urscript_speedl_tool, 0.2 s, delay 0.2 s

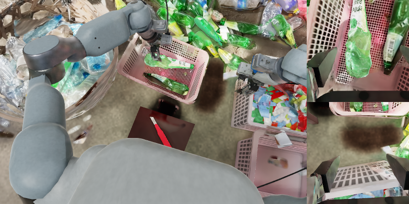R 325 869 261, -22 97 12, 29 -6 96, 70. L 42 1035 458, 33 94 -5, -15 0 -99, 86. Camera 1209, 0 98 21, 100 0 0

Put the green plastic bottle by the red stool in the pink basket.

speedl(in_tool([0.000, 0.000, 0.000, 0.00, 0.00, 0.00]), a=5) # right
rq_move(76) # right
speedl(in_tool([0.000, 0.000, 0.000, 0.00, 0.00, 0.00]), a=5) # left
rq_move(40) # left
